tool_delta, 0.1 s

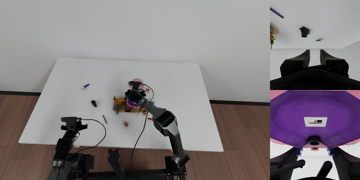R 33 930 617, 8 79 60, -99 3 10, 68. L -333 878 375, -7 58 81, -100 -2 -7, 20. Camera 1053, 2 82 57, 100 -3 0

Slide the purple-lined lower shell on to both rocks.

R489505490497496499459 L500500500500500500499
